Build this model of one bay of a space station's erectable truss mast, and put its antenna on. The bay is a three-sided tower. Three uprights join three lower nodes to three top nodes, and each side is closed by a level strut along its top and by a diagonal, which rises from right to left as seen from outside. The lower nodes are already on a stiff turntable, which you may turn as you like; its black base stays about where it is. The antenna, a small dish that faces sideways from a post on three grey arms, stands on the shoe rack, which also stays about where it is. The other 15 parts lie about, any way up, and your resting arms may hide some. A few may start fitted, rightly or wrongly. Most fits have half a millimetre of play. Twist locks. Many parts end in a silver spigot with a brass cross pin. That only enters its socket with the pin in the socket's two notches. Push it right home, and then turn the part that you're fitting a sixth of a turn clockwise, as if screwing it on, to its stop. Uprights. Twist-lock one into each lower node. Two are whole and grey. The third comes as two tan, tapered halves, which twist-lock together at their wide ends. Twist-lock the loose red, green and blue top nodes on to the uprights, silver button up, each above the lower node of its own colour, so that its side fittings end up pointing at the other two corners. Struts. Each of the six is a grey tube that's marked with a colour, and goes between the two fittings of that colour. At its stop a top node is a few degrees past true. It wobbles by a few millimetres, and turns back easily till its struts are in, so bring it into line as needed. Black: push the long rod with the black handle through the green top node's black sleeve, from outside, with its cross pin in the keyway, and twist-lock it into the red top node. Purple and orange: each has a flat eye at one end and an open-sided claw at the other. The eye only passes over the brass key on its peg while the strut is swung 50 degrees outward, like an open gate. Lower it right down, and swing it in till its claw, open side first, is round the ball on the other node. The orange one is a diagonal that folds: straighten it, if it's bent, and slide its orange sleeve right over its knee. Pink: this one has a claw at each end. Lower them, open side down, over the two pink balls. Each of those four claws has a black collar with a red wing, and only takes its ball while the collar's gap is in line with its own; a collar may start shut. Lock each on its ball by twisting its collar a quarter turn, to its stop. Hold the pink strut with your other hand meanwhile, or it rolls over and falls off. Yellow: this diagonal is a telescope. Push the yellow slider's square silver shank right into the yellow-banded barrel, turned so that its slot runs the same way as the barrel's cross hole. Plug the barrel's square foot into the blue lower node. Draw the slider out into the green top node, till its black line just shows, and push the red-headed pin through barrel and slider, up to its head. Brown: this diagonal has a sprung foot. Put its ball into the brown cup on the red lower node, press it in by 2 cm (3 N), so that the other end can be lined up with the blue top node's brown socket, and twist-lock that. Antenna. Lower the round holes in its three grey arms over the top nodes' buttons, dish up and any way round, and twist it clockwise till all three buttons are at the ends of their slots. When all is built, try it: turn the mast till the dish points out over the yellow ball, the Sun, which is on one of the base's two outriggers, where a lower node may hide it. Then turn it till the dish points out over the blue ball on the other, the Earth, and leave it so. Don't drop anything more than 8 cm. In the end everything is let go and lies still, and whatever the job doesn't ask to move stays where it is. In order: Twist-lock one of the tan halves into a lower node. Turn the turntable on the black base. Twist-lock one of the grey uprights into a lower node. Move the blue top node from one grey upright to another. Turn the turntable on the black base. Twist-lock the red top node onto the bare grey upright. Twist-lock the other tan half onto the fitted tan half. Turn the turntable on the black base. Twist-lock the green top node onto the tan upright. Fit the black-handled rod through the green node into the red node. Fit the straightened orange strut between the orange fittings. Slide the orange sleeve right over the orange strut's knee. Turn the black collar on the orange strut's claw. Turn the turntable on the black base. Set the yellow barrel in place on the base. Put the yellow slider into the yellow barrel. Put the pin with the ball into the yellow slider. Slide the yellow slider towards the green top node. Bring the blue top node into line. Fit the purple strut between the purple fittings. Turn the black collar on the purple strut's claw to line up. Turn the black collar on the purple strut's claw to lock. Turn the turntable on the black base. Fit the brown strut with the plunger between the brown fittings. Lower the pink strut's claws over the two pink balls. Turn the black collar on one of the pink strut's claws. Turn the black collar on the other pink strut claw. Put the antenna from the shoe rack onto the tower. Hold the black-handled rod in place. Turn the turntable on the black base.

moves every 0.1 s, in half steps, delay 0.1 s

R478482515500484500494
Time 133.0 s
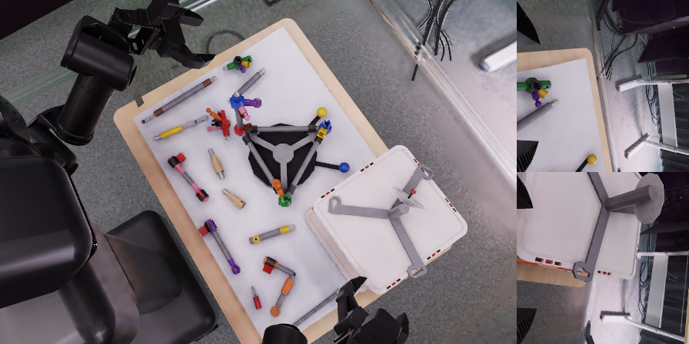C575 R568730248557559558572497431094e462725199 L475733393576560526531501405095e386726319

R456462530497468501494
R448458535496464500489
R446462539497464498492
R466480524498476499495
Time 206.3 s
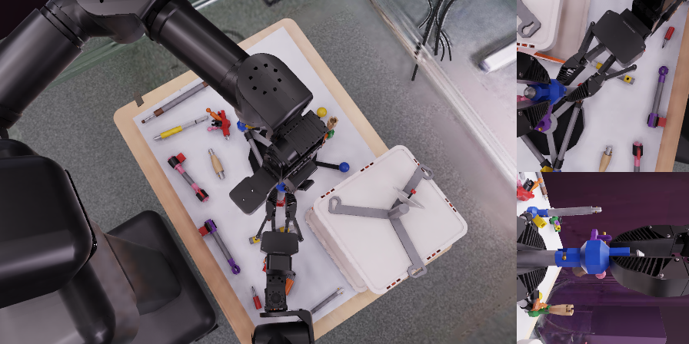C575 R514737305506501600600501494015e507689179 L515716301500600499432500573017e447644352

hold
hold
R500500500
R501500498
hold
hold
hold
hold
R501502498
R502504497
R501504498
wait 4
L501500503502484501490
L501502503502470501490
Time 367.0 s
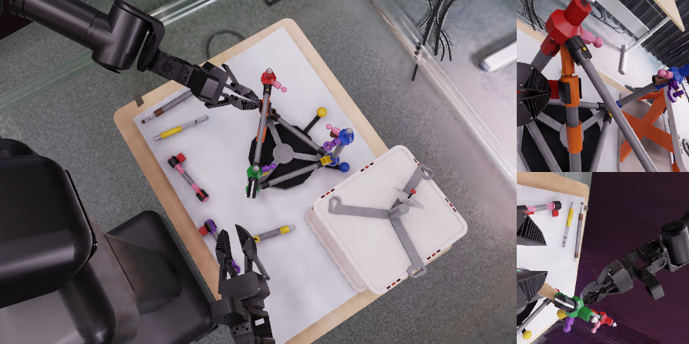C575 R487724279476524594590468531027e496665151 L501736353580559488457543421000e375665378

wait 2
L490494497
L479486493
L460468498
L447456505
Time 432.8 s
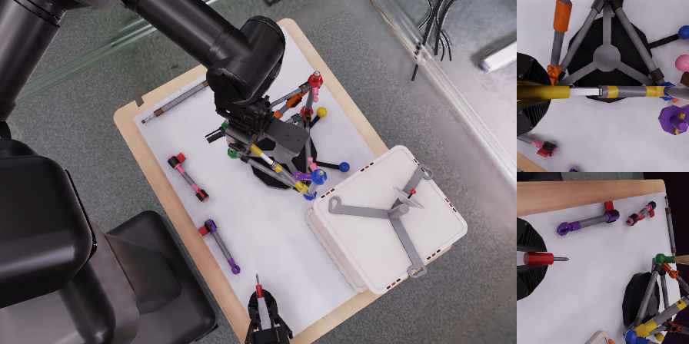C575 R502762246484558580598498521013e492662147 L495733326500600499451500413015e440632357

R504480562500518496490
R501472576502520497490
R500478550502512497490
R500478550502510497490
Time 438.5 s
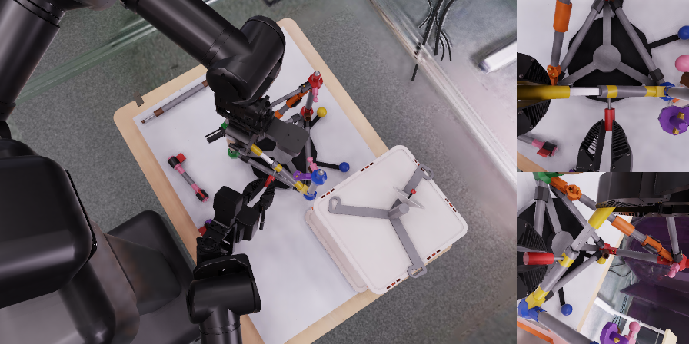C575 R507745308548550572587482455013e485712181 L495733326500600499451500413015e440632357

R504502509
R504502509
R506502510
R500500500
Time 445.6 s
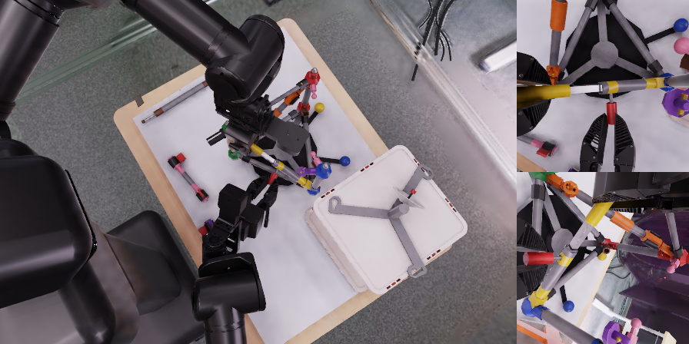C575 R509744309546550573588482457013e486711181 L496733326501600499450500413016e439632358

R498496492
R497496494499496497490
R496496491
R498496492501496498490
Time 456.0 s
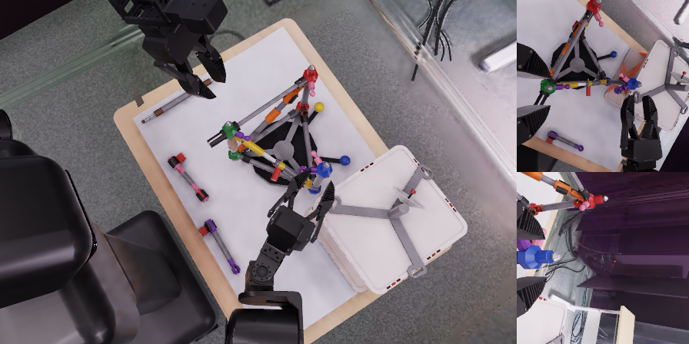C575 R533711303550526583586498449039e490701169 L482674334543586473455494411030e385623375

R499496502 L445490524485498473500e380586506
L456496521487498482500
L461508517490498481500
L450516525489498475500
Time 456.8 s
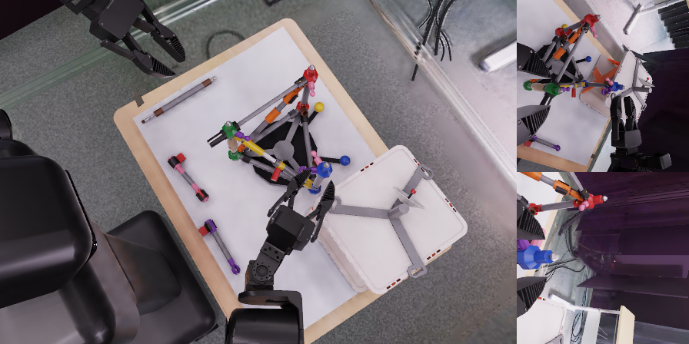C575 R533710303550526583586498449039e490701169 L464676345568563463456494410030e347657368

L453548522489496483500
L456552521491496483500
L457556520491496483500
L472540509493496492500e461522435
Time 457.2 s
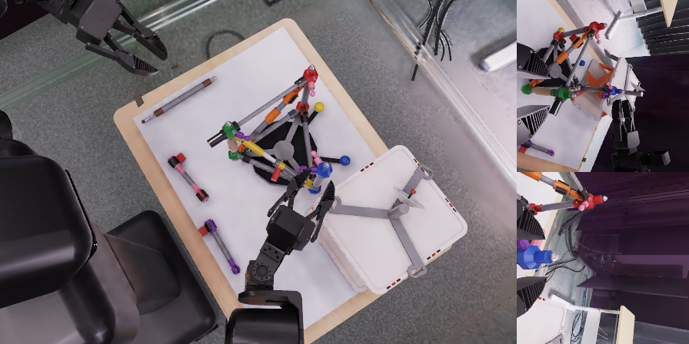C575 R533710303550526583586498449039e490701169 L455685351578550461458495409030e333676350

L476544510494496494500e468508446
L471554518498496492500
L467562523496492491500
L479544513497494494500
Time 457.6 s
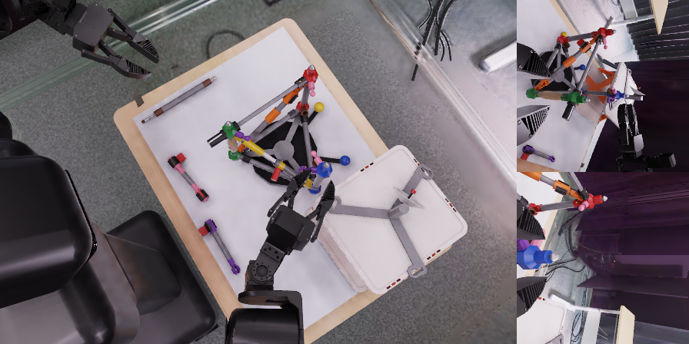C575 R533710303550526583586498449039e490701169 L449695354582543463460497408030e326680337

L485540510500494500500
L490538510503494504500
L491534509503494504500
L492528507
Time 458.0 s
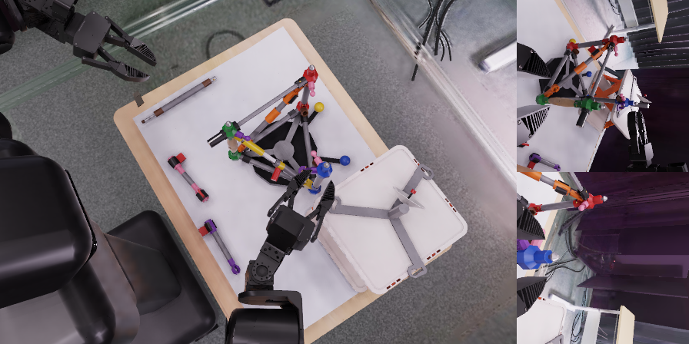C575 R533710303550526583586498449039e490701169 L446702357584543467464498407030e324682330

L493524505502496501500
L494520506
L496516503501498503500e495490497
L495514504e494488499
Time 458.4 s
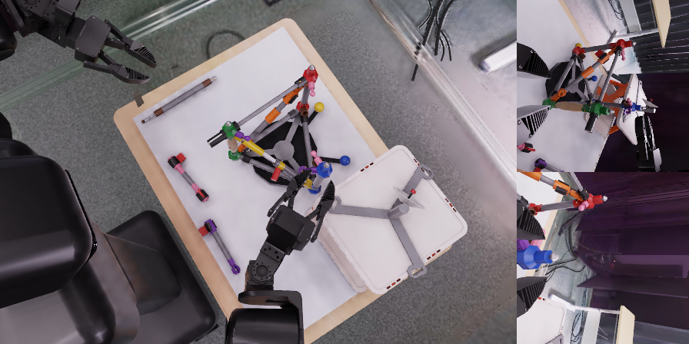C575 R533710303550526583586498449039e490701169 L445707358584544470466499406030e323683328

L496514503501498503500
L495514504
L495512502502498501500
L496508503
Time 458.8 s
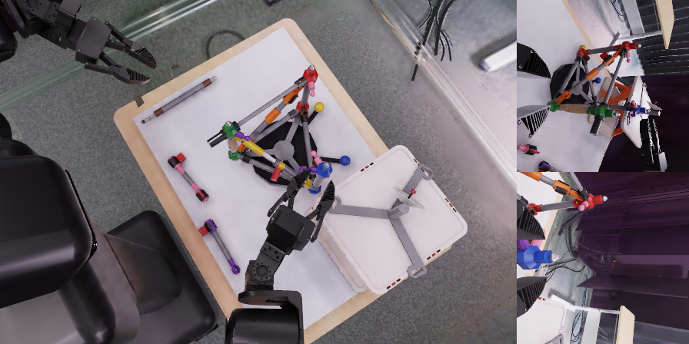C575 R533710303550526583586498449039e490701169 L445709359584545471468500405030e323681328

L498504499
hold
hold
R508504514503498499500
R513506526
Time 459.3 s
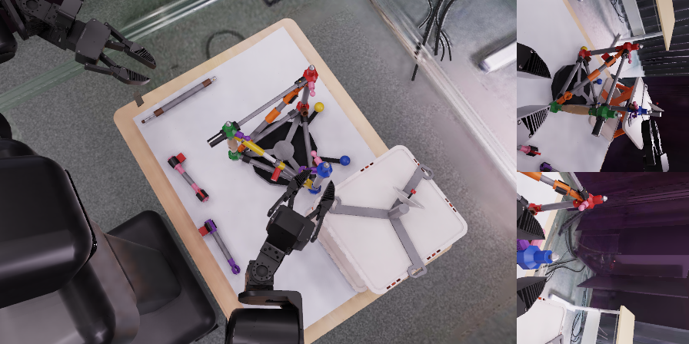C575 R533710304550526583586498449039e490701170 L445710359584546472468500405030e322682327

R516512525
R512510520
R508510514
R506508510
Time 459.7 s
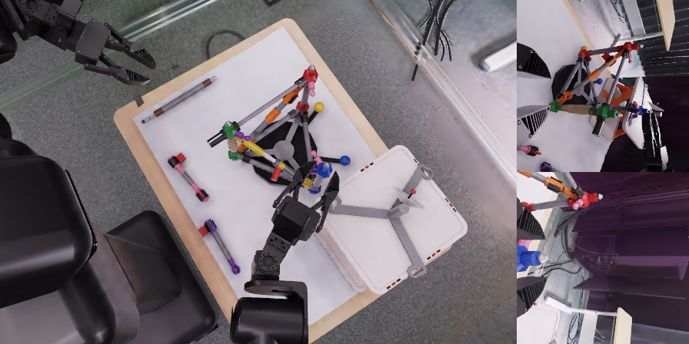C575 R535711308549524583586498449039e491703174 L445710359584546472468500405030e322681327

R506508510
R508508511
R508508511
R507508508
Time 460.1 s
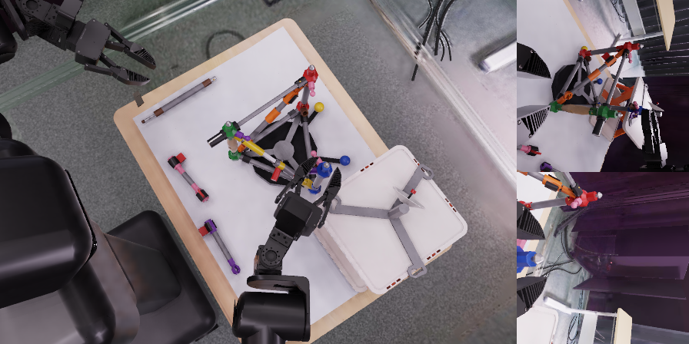C575 R537711311549524584586498450039e491704176 L445710359584546472468500405030e322681327

R505508507
R504508505500500500460
R502506501500500500460
R500506500498500499470
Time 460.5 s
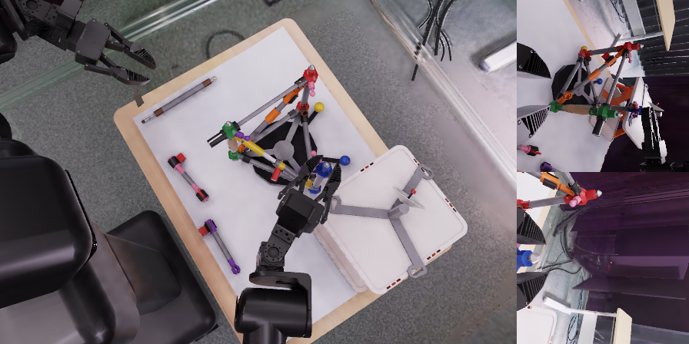C575 R538712312549524584586498449023e492705178 L445710359584546472468500405030e322681327

R500506500497500501484
R498506499499500502484
R498506499499500502484
R501506498
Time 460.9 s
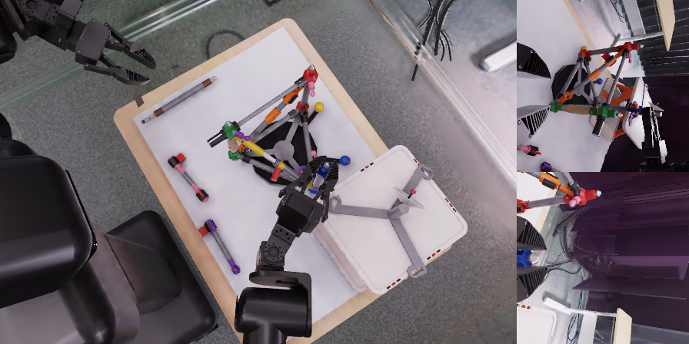C575 R537712312549524584586499449016e492705178 L444710359584546472468500405030e322681327

R501506498
R500504500
R500504500
R500504500
R500504500
R500504500
R500504500
R501502498
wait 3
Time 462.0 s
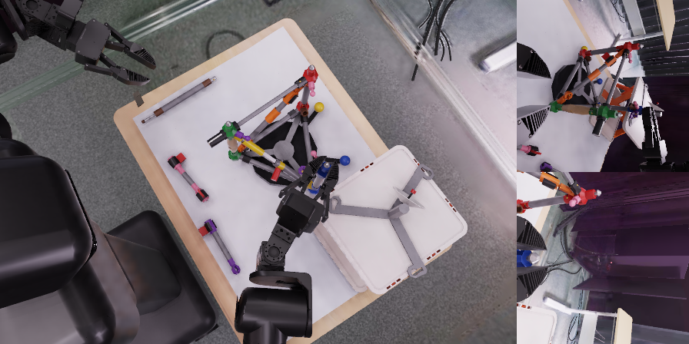C575 R538712312549524583586499449016e492705178 L444710359584546472468500405030e322681327

hold
hold
R498500499
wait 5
R500498500
R502498501
hold
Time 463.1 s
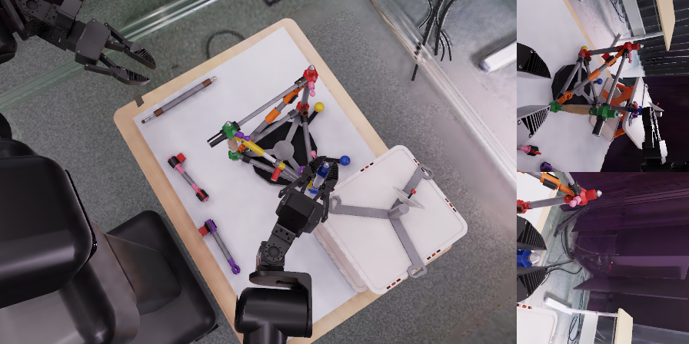C575 R537712312549525583586499449017e492705178 L445710359584546472468500405030e322681327

hold
hold
hold
R502496501
R502496501
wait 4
R502498501501514498490
R503500499503528499490
R497500501502532501490
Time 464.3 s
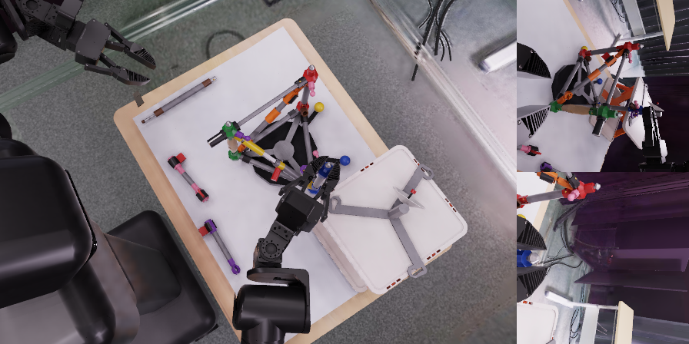C575 R539712312556525579582499443017e491707181 L445710359584546472468500405030e322681327

R497500501500532500490
R497498501500530500490
R497498501502530501490
R497500501503532499490e459536562
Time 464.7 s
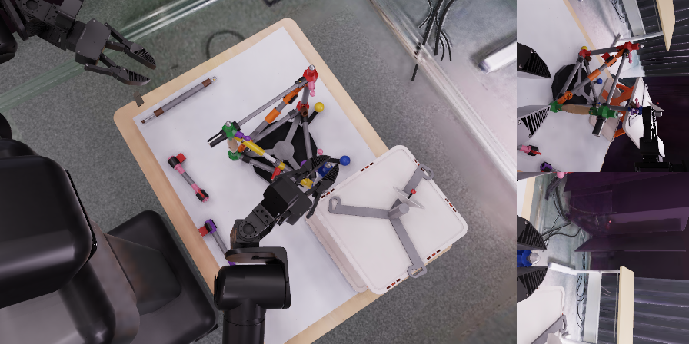C575 R539712311573525564566499425017e485715191 L445710359584546472468500405030e322681327

R497500501503532499490e457534565
R497500501502518501490
R496500503
hold
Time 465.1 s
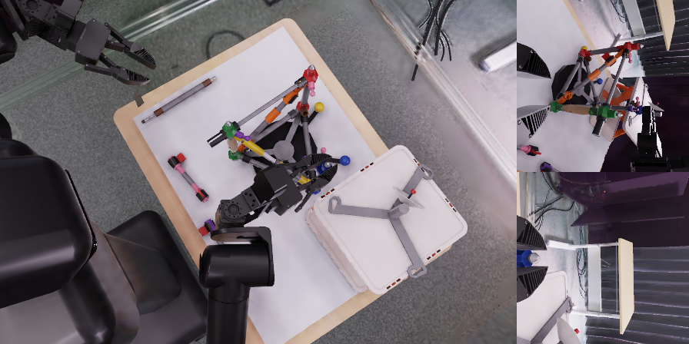C575 R539712311583524551552500415017e479720200 L445710359584546472468500405030e322681327

hold
R499500502500500500514
hold
R500500500500500500514
R502498501501498498507
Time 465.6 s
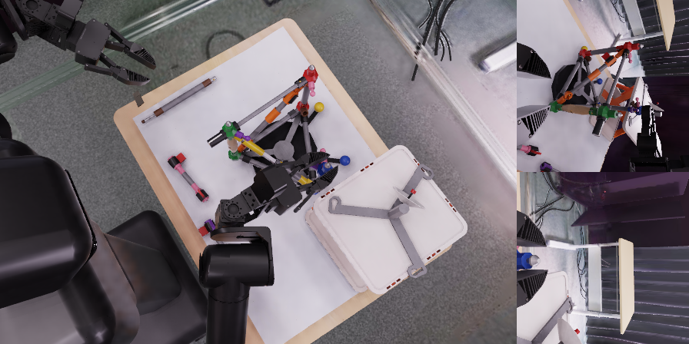C575 R539712311583524551552500415026e479720200 L445710359584546472468500405030e322681327

R484494491
R470490483
R466490483
R481494489
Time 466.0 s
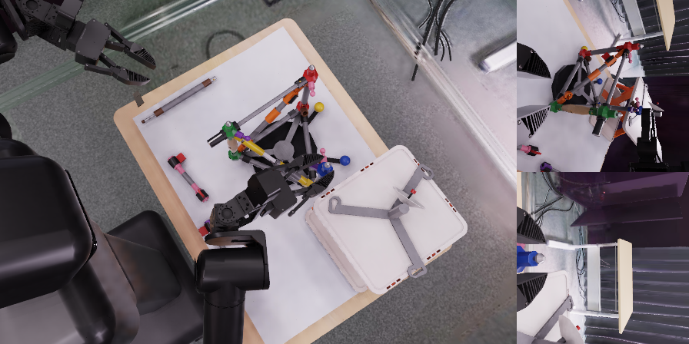C575 R536711309583523551553500415031e478720198 L445710359584546472468500405030e322681327

R484496491
R483494490
R482494492
R485496494
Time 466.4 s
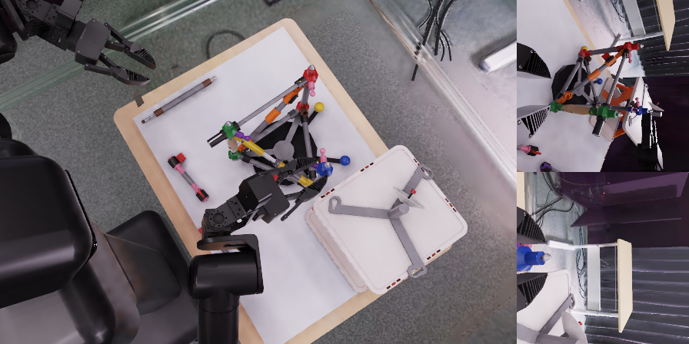C575 R532710307583523551553500415031e477720196 L445710359584546472468500405030e322681327

R488498493
R488498493
R487496495
R487496495
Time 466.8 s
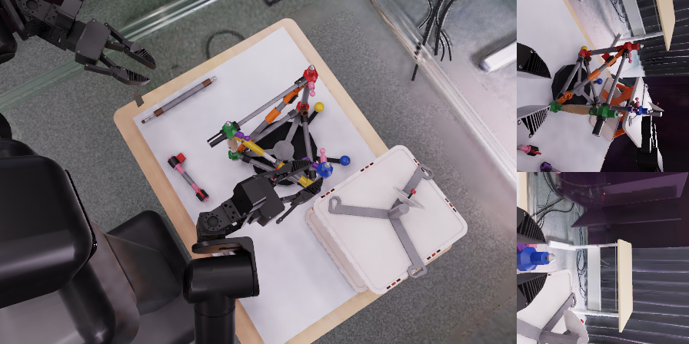C575 R530709306583523551553500415031e476720195 L445710359584546472468500405030e322681327

R490498497
R497500498
hold
hold
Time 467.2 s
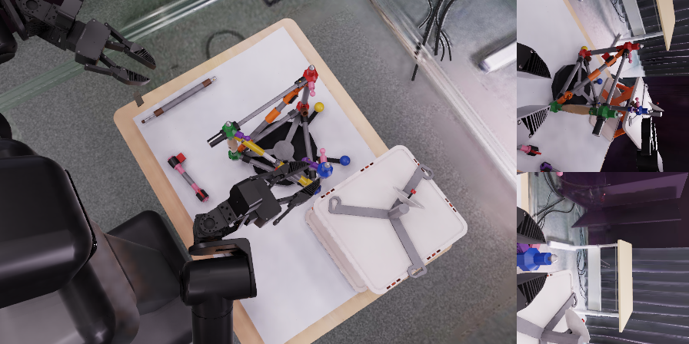C575 R529709305583523551553500415031e476720193 L445710359584546472468500405030e322681327

hold
R484514489492488502500
R470532479483476506500
R469536469479472504500
R472534468480472503500
R469536469479470504500
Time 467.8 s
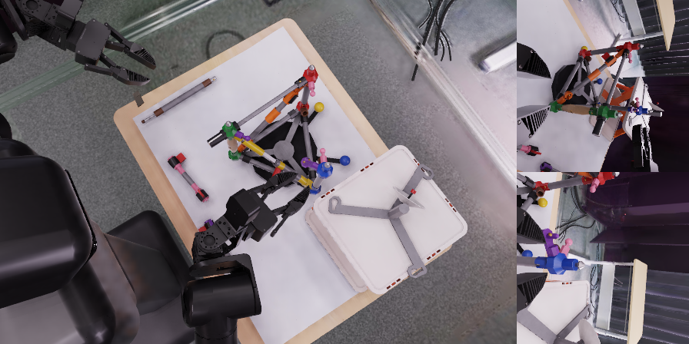C575 R523716301572533561567492426031e479716184 L445710359584546472468500405030e322681327

R469536469477470503500
R471534470478472502505
R470534472479472504505e519462458
R470536472479472504505e520460461
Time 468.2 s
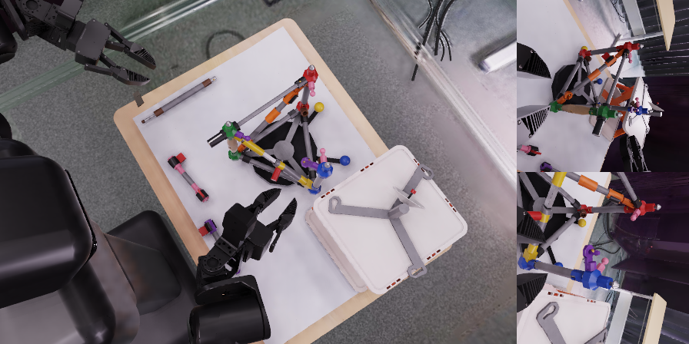C575 R515724295556546569582484444033e484707172 L445710359584546472468500405030e322681327

R471534470480472503500
R470536472479470504500
R472534473479470504500
R473534471478472502500
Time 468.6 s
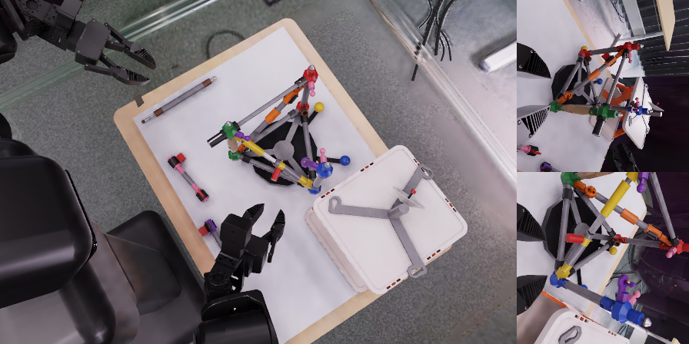C575 R508733289538559571592481466036e489698165 L445710359584546472468500405030e322681327

R468536471477470503500
R467536473479470504500
R472536473480472503500
R468538471479470504505
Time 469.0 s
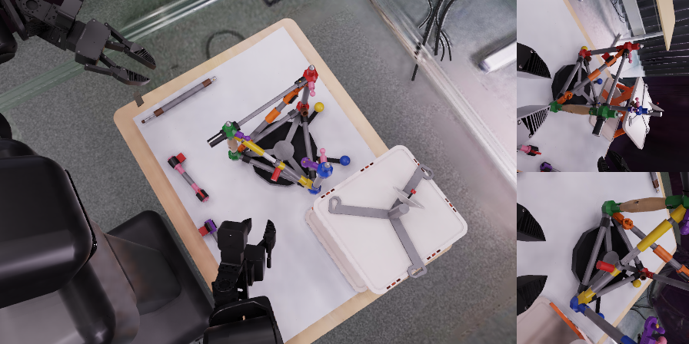C575 R501741283521571567598481490036e494691163 L445710359584546472468500405030e322681327

R468538471477470503505
R470538472477472503500
R469538474479470504500
R470538472479470504500
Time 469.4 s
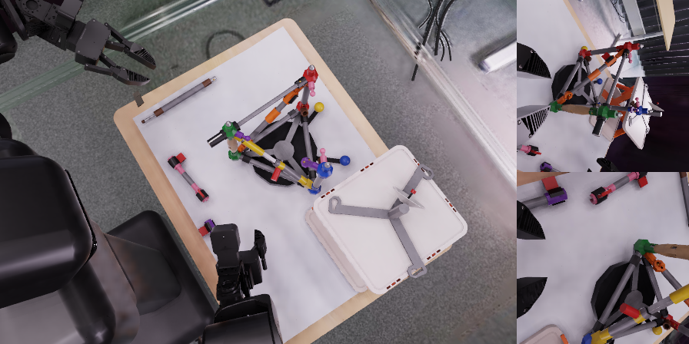C575 R494749277504581558598485515040e499687164 L445710359584546472468500405030e322681327

R469540469477472503500
R472536473480474503500
R475530479485478503500
R480526482486482504500
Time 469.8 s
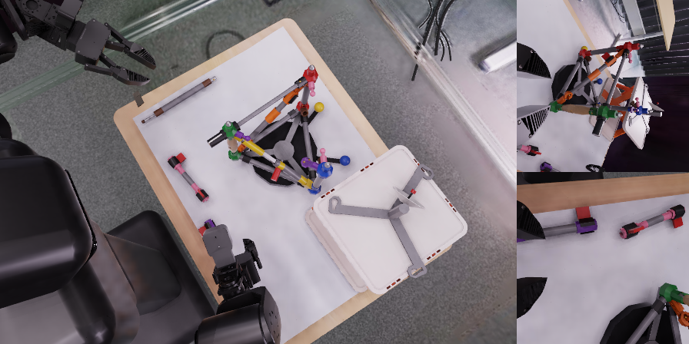C575 R488756271491589545593491536041e503685168 L445710359584546472468500405030e322681327

R490514490492490502500
R495510493493492501500
R491512491493490501500
R490514492495492502500
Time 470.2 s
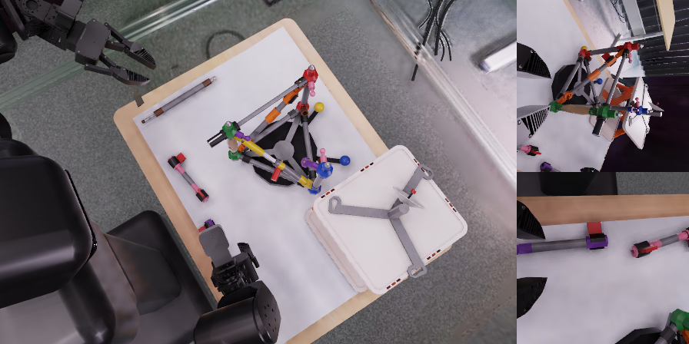C575 R485759269486591538590495544041e505684170 L445710359584546472468500405030e322681327

R492512493495492502500
R494508494495492502500
R494508494496494500500
R496508495496494500500
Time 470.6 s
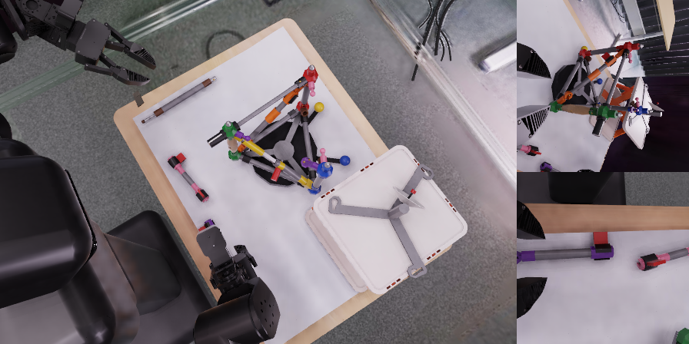C575 R483762267484593534587497549041e506684172 L445710359584546472468500405030e322681327

R494508494495494502500
R499506497
hold
hold
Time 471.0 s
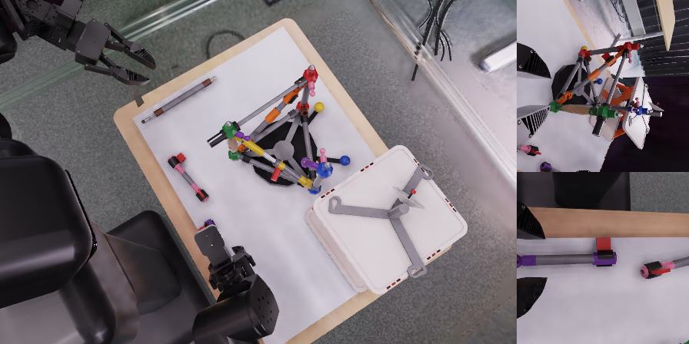C575 R482763266482593531585499552041e507684173 L445710359584546472468500405030e322681327

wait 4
R497522510
R495544518
R490548513
R492542510
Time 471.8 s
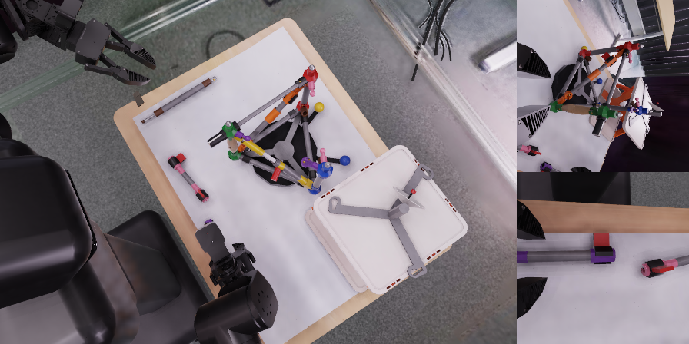C575 R482768269482593531585499552041e507687176 L445710359584546472468500405030e322681327

R492534510
R493530508
R495518504500500500460
R497506501500500500460
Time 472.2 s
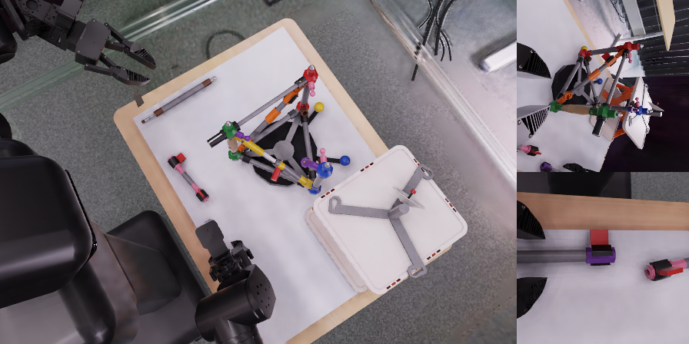C575 R481774271482593531585499552036e506690178 L445710359584546472468500405030e322681327

R500500500500500500468
R500500500500500500486
R500500500500500500486
R500500500500500500486
R501480498
R502460497
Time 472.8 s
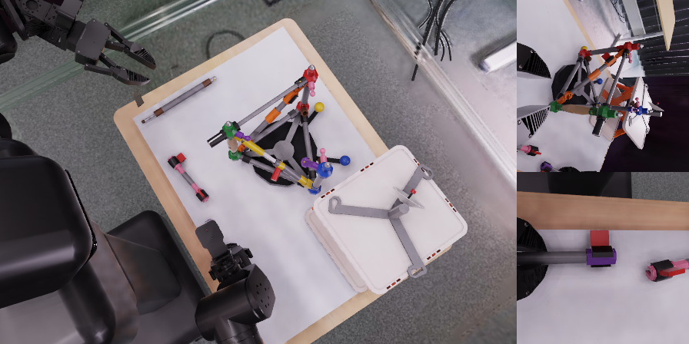C575 R480774270482593531585499552014e506690178 L445710359584546472468500405030e322681327

R505446498
R505444498
R503466502
R503486504
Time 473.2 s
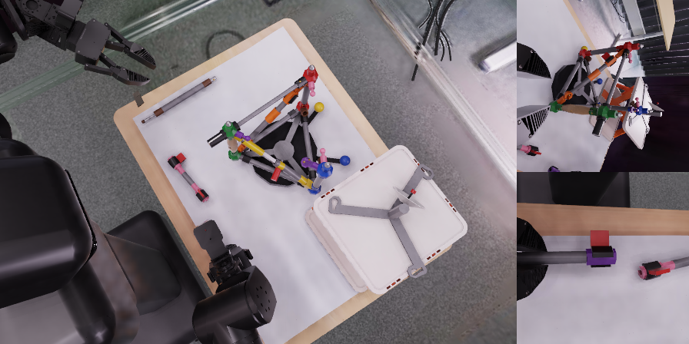C575 R481766269482594531585500552014e507688177 L445710359584546472468500405030e322681327

hold
hold
R503468502502502501490 L501486478501504503490
R507438504503506502490 L503474454502508505490
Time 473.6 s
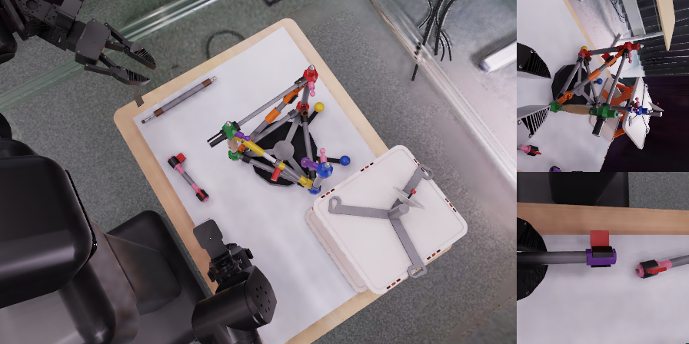C575 R481764269482593531586500552014e507687177 L444709358584546471468500405029e322681327

R511424509504506500490 L504466443503510506492
R510446508 L502476460504508505500
R510446510504506500490 L512484458504506500490
R509434509503508502490 L520488447502504497491
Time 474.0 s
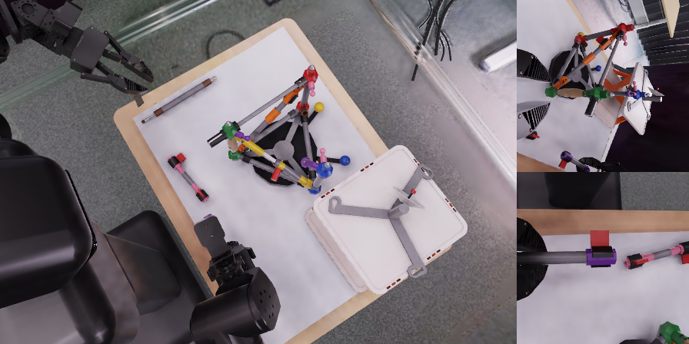C575 R482752270482593532587500549014e508685177 L445704349581549468463500407020e321679327

R513424514506508501490 L523488435502504497493e493486496
R509446512504506500490e509492512 L516492454e493482501
R513448514504508500490e523472515 L519500453500502496495
R521436516504512500490 L526504448501500489495
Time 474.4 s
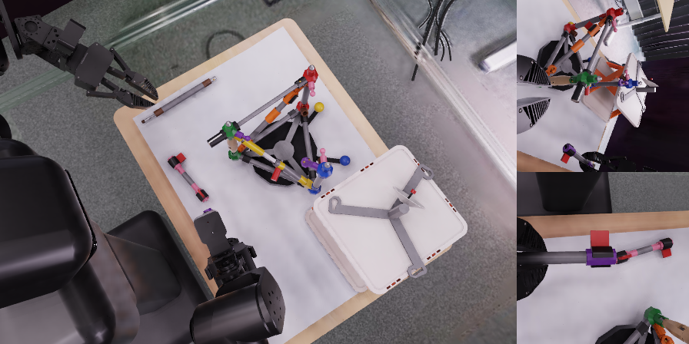C575 R482740271481592535590502545014e510685180 L450702339582548467462503408011e321677327

R530424524506514501490 L530506434500500488500
R524448518504510500490 L521504454498500495500e495484504
R524460527506514501490 L522508453498500492495e496480511
R517456535508520507490e517462510 L531518444501498487500
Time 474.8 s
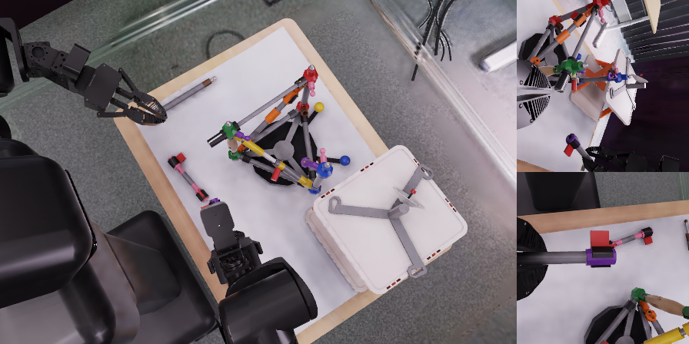C575 R485729274482590539593502537014e515678183 L455703330585542469463506407003e320678325

R527448542508524507490e522446505 L534522430497498485500
R523480545506524506490 L533524432495498484500
R512510552508524507490 L534528434496498482500e515506538
R500522546507520508490 L532530442495496484500e523510549
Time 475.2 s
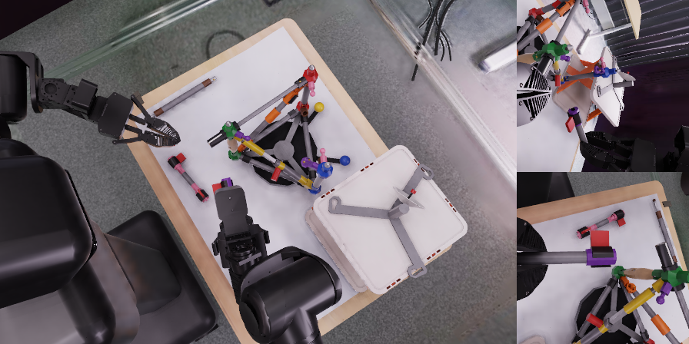C575 R489722284486587547598504522014e518672186 L463707318591531473468512406000e321678327

R498516529503512506490e504492505 L516526459495500493500
R499508511e507480499 L513522468496500491500
R504502500 L517520477500496488500
L514524476498498492500e519522520
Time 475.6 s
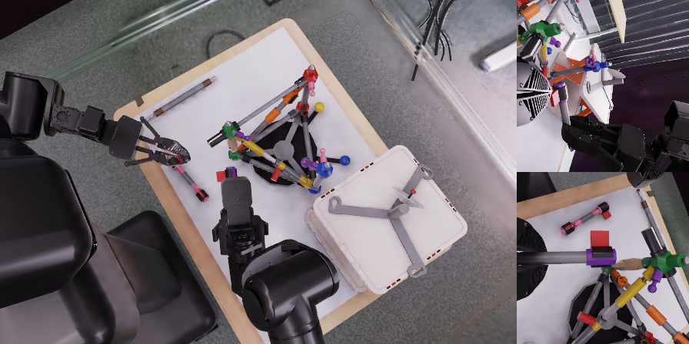C575 R489724289486585550599507515014e518672187 L467711311594522475471513405000e324681333

L512518479498498492500e517520514
L510516483498500495500
L510512487497500496500
Re504484497 L509506496498496495500e522594201
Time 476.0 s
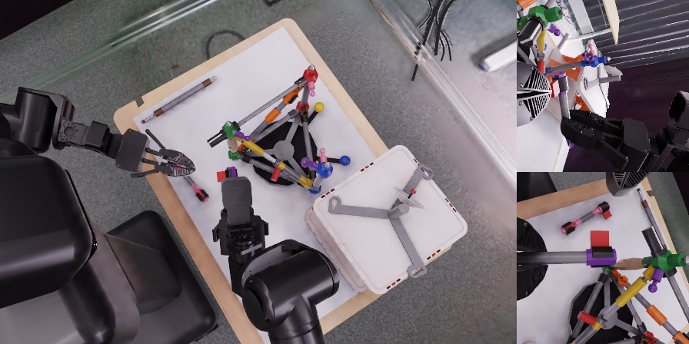C575 R489724289486585550599507515014e518672187 L469715306595518474471514405000e328688325

Re504482497 L511504504497490494500e557564225
L511506501497492496500e571532303
L509506500497494496500e557512390
L505504498e529506457
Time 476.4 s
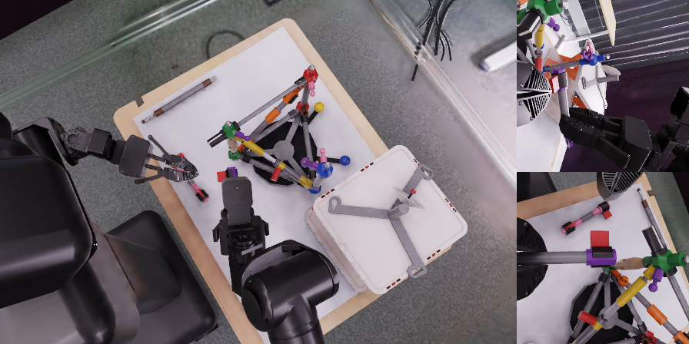C575 R489724289486585550599507514014e519670186 L470716305596515476474515405000e336700279

L503506499
hold
hold
hold
